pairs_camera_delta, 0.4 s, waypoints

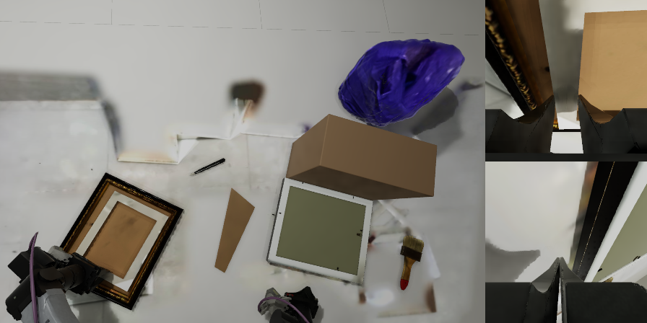R 213 429 819, 6 -29 95, 20 -93 -30, 0. L -435 349 757, -8 23 97, 46 -85 24, 24. Camera 893, 13 -19 -97

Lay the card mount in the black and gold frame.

R: position x=-13 y=+8 z=-42 rotation rx=+3.0 ry=-3.0 rz=+2.7 | L: position x=-4 y=-3 z=-5 rotation rx=+0.6 ry=-0.8 rz=+0.4 grip=-12
